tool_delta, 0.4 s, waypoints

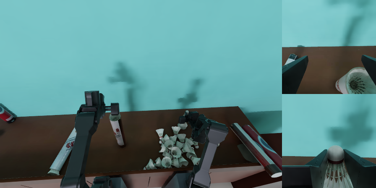R 360 795 571, -9 22 97, 100 0 10, 25. L -212 540 430, -7 64 77, 100 2 7, 86. Camera 983, 0 71 70, 100 1 0

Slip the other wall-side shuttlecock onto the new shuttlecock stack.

R485501503500500500498 L500500500500500500500
